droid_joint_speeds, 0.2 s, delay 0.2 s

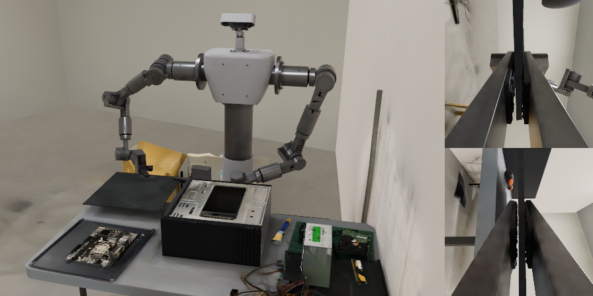R joints 73 -35 -134 -74 28 -62 -80, 183 -421 54, 79 61 -1, 1 0 100, 4. L joints -85 -108 147 -65 -93 36 21, 187 -266 54, -9 -100 0, 1 0 100, 4. Camera 2066 426 943, -91 -22 -34, -24 97 0

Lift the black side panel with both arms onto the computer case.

[-0.42, 0.35, 0.35, -0.83, 0.35, 0.36, -0.34, 1.00, -0.26, 0.34, 0.58, -0.91, 1.16, -0.48, -1.73, 1.00]
